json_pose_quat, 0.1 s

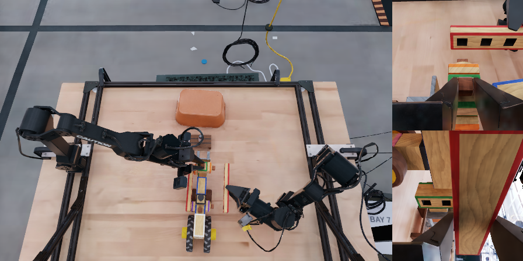R -111 -100 123, 55 83 0, 1 0 100, 31. L -37 -8 149, -4 -81 -58, -100 6 0, 13. Camera -298 -4 1021, 41 1 -91, 0 -100 -1
{"right": {"position": [-0.111, -0.100, 0.123], "rotation": [0.203, 0.207, 0.676, 0.677], "gripper": 0.031}, "left": {"position": [-0.037, -0.008, 0.149], "rotation": [0.331, 0.610, -0.647, 0.315], "gripper": 0.013}}

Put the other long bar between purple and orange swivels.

{"right": {"position": [-0.111, -0.088, 0.122], "rotation": [0.208, 0.200, 0.678, 0.677], "gripper": 0.000}, "left": {"position": [-0.037, -0.007, 0.149], "rotation": [0.331, 0.610, -0.648, 0.314], "gripper": 0.000}}
